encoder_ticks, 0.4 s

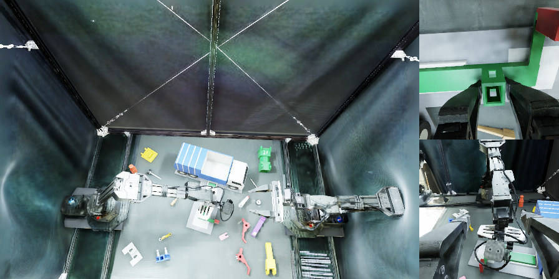R joints 0 -57 69 2 -13 -1, -4 -173 312, 0 100 1, 100 1 -1, 63. L joints 3 32 -6 0 64 17, 28 1 32, 0 0 -100, -96 26 1, 26. Camera -218 11 1257, 44 -2 -90, 3 -100 3
2046,1401,2830,2076,1896,2035,63,2081,2414,1983,2047,2772,2246,26

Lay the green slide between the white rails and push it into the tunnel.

2046,1401,2830,2076,1896,2035,63,2114,2432,1952,2048,2787,2275,0
